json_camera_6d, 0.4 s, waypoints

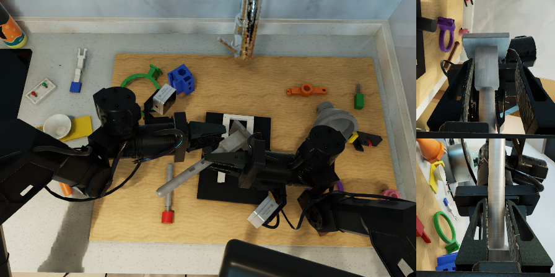R 5 36 567, -99 -12 -11, 15 -48 -86, 16. L 19 -2 584, 98 -7 19, 13 -45 -88, 37. Camera 706, 0 -36 -93
{"right": {"position": [0.005, 0.036, 0.567], "rotation": [-0.053, 0.867, -0.496, 0.153, -0.484, -0.862], "gripper": 0.016}, "left": {"position": [0.019, -0.002, 0.584], "rotation": [-0.148, -0.888, 0.435, 0.135, -0.454, -0.881], "gripper": 0.037}}

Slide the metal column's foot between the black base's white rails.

{"right": {"position": [0.001, 0.037, 0.564], "rotation": [-0.041, 0.869, -0.494, 0.158, -0.482, -0.862], "gripper": 0.000}, "left": {"position": [0.032, 0.008, 0.584], "rotation": [-0.118, -0.880, 0.459, 0.137, -0.472, -0.871], "gripper": 0.009}}
